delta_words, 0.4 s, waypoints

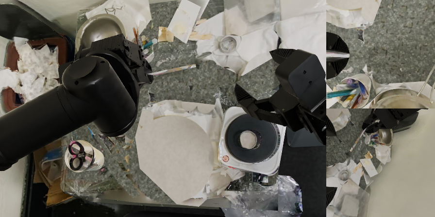R -3 656 229, -56 53 63, 75 1 66, 80. L -251 790 290, 4 98 19, -14 -18 97, 7. Camera 859, -25 94 24, 97 26 0

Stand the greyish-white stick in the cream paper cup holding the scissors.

R right 0 open 1 L left 14 up 58 near 17 tipaway 13 cw 19 tipleft 13 close 7
